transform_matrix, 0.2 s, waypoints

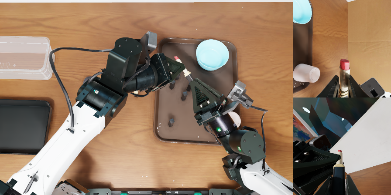R 283 -82 286, 78 56 30, 58 -45 -68, 14. L 320 -42 304, 39 -84 -39, -3 -43 90, 9. Camera 26 42 908, 34 0 -94, 0 -100 0
right matrix: 0.245 0.581 0.776 0.283 -0.699 -0.449 0.557 -0.082 0.672 -0.679 0.296 0.286; gripper: 0.014
left matrix: 0.922 -0.029 0.385 0.320 0.336 -0.429 -0.838 -0.042 0.190 0.903 -0.386 0.304; gripper: 0.009

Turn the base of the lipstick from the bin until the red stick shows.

right matrix: 0.478 0.429 0.766 0.282 -0.813 -0.112 0.571 -0.080 0.331 -0.896 0.295 0.286; gripper: 0.000
left matrix: 0.924 -0.028 0.381 0.320 0.333 -0.430 -0.839 -0.042 0.187 0.902 -0.388 0.304; gripper: 0.030
